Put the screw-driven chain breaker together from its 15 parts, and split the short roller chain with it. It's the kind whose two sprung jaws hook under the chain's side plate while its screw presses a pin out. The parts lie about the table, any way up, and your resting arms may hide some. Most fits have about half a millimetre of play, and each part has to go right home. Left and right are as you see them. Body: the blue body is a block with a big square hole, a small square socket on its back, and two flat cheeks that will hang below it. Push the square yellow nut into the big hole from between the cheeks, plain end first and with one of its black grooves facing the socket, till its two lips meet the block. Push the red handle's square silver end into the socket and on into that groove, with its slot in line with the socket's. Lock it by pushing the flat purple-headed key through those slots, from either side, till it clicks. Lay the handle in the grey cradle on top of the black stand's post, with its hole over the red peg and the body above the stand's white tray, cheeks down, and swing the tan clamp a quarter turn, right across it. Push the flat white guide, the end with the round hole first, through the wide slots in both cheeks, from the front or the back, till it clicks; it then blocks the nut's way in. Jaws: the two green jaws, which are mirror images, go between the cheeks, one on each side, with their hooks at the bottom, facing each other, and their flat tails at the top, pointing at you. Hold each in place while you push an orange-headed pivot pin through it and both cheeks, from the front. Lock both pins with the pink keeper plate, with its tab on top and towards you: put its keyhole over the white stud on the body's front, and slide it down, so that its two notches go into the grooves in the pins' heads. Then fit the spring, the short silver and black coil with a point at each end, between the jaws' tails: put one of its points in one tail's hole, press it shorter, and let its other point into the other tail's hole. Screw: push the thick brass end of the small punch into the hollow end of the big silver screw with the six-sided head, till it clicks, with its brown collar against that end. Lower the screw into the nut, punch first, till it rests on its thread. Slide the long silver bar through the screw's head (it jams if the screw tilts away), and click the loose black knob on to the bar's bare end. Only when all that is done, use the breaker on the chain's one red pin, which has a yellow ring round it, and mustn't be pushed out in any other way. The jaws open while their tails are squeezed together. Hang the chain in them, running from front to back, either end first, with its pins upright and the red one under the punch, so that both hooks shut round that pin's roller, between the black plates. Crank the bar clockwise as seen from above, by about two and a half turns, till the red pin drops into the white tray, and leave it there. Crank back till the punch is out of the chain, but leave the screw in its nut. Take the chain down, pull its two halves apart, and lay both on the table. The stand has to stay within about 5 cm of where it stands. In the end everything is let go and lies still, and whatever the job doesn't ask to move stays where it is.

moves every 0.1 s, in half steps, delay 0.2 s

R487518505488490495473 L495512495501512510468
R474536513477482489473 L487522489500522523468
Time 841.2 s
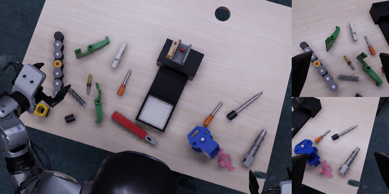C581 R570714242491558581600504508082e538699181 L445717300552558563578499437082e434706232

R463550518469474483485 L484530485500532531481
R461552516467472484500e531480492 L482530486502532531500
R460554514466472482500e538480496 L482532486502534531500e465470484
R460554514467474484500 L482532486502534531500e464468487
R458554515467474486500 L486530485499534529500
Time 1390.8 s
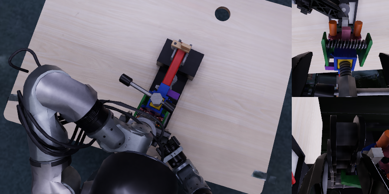C581 R501746274441497581500400497031e537708213 L500712269511596527410498543081e461642277

hold
L499516502
L500528506
L500528508
L503522512
L504518509
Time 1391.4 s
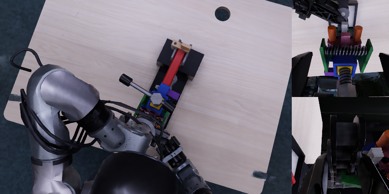C581 R501746274441497581500400497031e537708213 L499716269511596526410498544081e462644277

L504518509
L504512509
L504512507
L504512507
L502514508
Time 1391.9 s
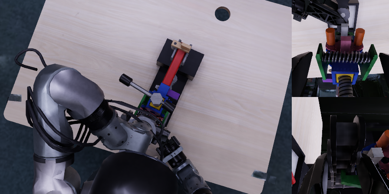C581 R501746274441497581500400497031e537708213 L500720270511596526410498544081e464647279

L502510508e495516505
L501506504e495512503
L503500503
L503496503501500498470
L503496503501500498470
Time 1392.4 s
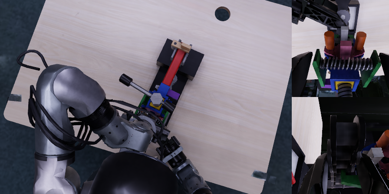C581 R501746274441497581500400497031e537708213 L500723271511596526410498544081e464650279

L503496503501498498482
R498494500 L503498503501498498494
R498494500 L501498504502498500495
R500496500 L501498504502498500495
L501498504502498500506
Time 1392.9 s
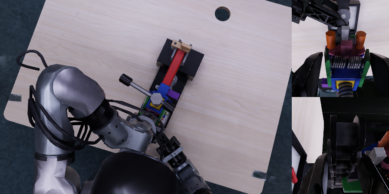C581 R501746274442499581499400498031e537708213 L500722271512596526410499544055e464650279

L503498503
L503498503
L501498504
L501498504
L501498504
L501498504
L501498504
L501498504
L501498504
L501498504
L503498503
L503498503
L501498504
L501498504
L503498503
L503498503
L501498504
L501498504
L503498503
L501498504
L501498504
L501498504
L501498504
L503498503
hold
R498508500491500504490
R498514500484500508490
R500516500482500509490
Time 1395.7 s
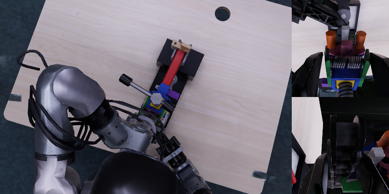C581 R501746274441498581500400497031e537708213 L500722271512596526410499544055e464650279

R502514501483502506490
R505514503483502506490
R503512503485502508490
R502510501489502507490
R505512503488502503490
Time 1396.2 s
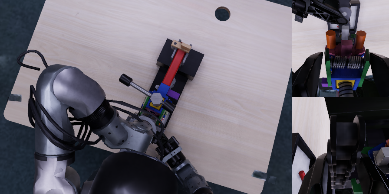C581 R500749274441504581506401509031e537707213 L500722271512596526410499544055e464650279

R503512503487502505490
R501508504491502504490
R505504503
R502504501
hold
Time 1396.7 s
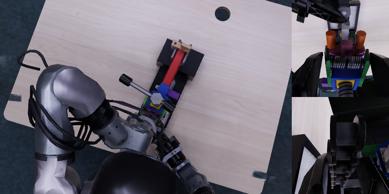C581 R500751274441508580509402516031e537707214 L500722271512596526410499544055e464650279

R502502501
hold
hold
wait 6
R478500487504486499490 L500500500500500500526
R454500472508472500490 L500500498500500500526
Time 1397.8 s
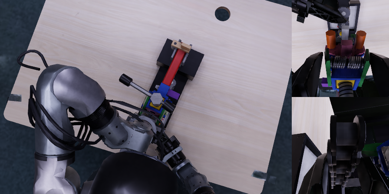C581 R500751274442509581509402517031e537707214 L500722271512596526410499544055e464650279

R441500463510460498490 L500502498500500500515
R443500461510458498490 L498502490
R451496463510458498490 L498502490
R456494466510458498490 L496504491497504503500
R463490466510456498490 L495498489497504503500
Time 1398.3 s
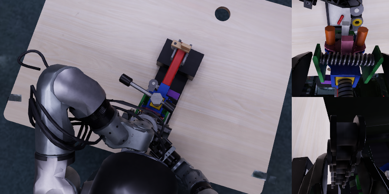C581 R492750270426504568506401512031e536707218 L501722272512595528409499542081e464650279

R465486468510458498490 L494492485497504503500
R466482465510458498490 L492484484497504503500
R466476465510458498490 L491478482497504503500
R467470469510458498490 L489472482497504503500
R467468469510462498490 L488470478495506503500
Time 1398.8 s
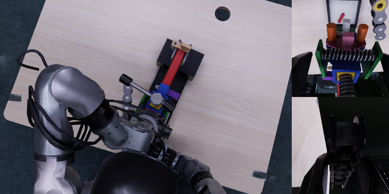C581 R484746264410500543502400505031e536706223 L501719272513595529409500542081e464648279

R472474472508468498490 L480468478493504504500
R476476477508474500490 L474468480493502504500
R486486487506484499490 L452472491487494505500e429492489
R494494493502494500490 L432478501481488507500e400502480
L419490506475484506461
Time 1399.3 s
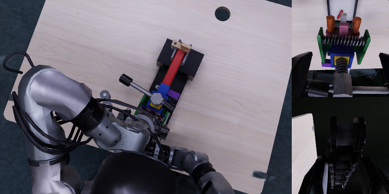C581 R478740258402499520501400499031e539704226 L498712271513595528408501540081e457644276

L417498505473484509461
L434504500477488508474
L447512495477490508493
L455518495477490506500
L454520497477484506500
